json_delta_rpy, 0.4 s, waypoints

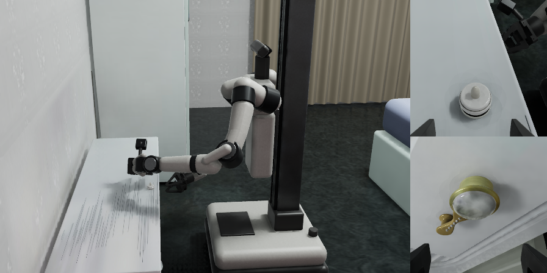R 423 -228 -182, 90 37 -24, 2 -58 -81, 59. L 516 46 50, -12 -88 -45, -99 14 0, 48. Base. Camera 409 1812 826, -8 -94 -34, -100 8 0

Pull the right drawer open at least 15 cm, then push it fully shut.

{"done": true}
